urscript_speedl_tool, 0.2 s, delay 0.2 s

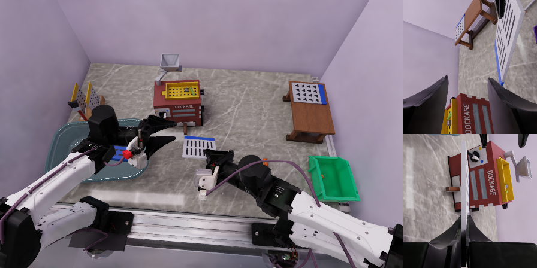R 20 641 298, -80 26 54, 10 -83 54, 4. L -87 605 350, 100 7 -2, -7 85 -52, 44. Camera 849, 1 87 50, 100 -1 0

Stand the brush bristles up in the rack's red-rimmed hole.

speedl(in_tool([0.000, 0.000, 0.000, 0.00, 0.00, 0.00]), a=5) # right
rq_move(255) # right
speedl(in_tool([0.001, 0.000, 0.002, 0.00, 0.01, 0.02]), a=5) # left
rq_move(123) # left
